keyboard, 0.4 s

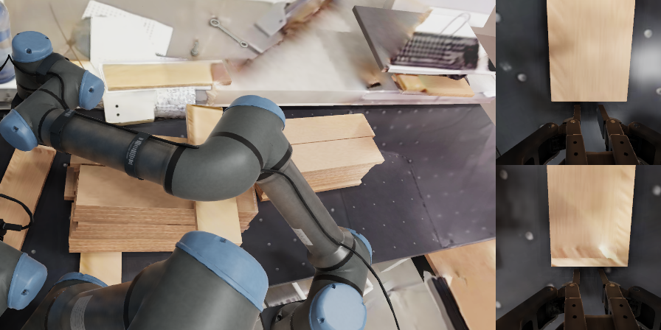R -239 988 677, 0 100 -5, -100 0 3, 24. L -250 987 285, 0 100 5, 100 0 -2, 23. Camera 1007, 26 78 57, 95 -32 0

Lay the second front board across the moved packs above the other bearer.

R> a2 f1 s8 x1 L> r1 w7 x1
